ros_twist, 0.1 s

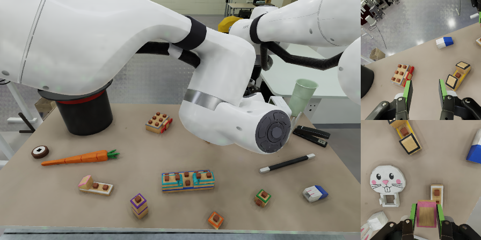R 628 -259 113, -7 4 -100, 96 26 -6, 31. L 455 -90 187, 85 15 -50, -4 -94 -34, 44. Camera -64 7 562, 78 -1 -62, -1 -100 1

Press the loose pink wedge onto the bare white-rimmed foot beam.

right_twist: {linear: {x: 0.022, y: 0.007, z: -0.060}, angular: {x: -0.09, y: -0.06, z: 0.06}}
right_gripper: {position: 0.000}
left_twist: {linear: {x: 0.000, y: 0.000, z: 0.000}, angular: {x: 0.00, y: 0.00, z: 0.00}}
left_gripper: {position: 0.044}
